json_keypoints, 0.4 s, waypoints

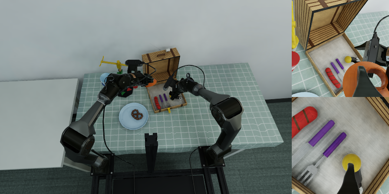R 387 -137 90, 45 16 -88, 77 -57 29, 49. L 338 23 305, 50 -58 -64, -45 -81 39, 27. Camera -155 49 981, 50 -1 -87, -7 -100 -2
{"right": {"points": [333.9, -156.5, 195.8, 360.6, -117.5, 80.2, 414.0, -157.3, 100.0]}, "left": {"points": [278.0, 93.4, 381.6, 327.4, 4.3, 313.9, 348.4, 42.3, 295.6]}}

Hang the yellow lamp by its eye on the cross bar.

{"right": {"points": [335.0, -154.9, 187.4, 340.9, -129.0, 65.4, 403.1, -154.0, 82.7]}, "left": {"points": [278.1, 93.4, 381.9, 333.5, 15.2, 309.0, 342.4, 31.3, 301.2]}}
